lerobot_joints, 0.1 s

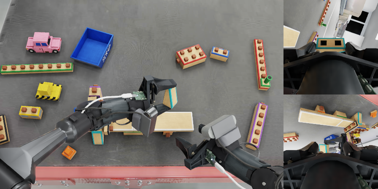R joints 11 41 -33 33 38 -29, 212 -164 190, 63 50 -59, -49 85 19, 56. L joints -34 104 -65 61 -37 25, 334 -112 180, 34 -92 -20, 34 -8 94, 63. Camera -6 -4 840, 46 -5 -88, -4 -100 3
{"right_j1.pos": 11.2, "right_j2.pos": 41.1, "right_j3.pos": -33.0, "right_j4.pos": 33.1, "right_j5.pos": 38.3, "right_j6.pos": -29.1, "right_grip.pos": 65, "left_j1.pos": -34.2, "left_j2.pos": 103.5, "left_j3.pos": -65.3, "left_j4.pos": 61.2, "left_j5.pos": -36.7, "left_j6.pos": 25.0, "left_grip.pos": 73}

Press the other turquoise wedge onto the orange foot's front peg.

{"right_j1.pos": 11.8, "right_j2.pos": 42.6, "right_j3.pos": -32.7, "right_j4.pos": 36.2, "right_j5.pos": 38.2, "right_j6.pos": -30.1, "right_grip.pos": 64, "left_j1.pos": -33.8, "left_j2.pos": 103.0, "left_j3.pos": -61.4, "left_j4.pos": 61.7, "left_j5.pos": -44.3, "left_j6.pos": 28.3, "left_grip.pos": 26}
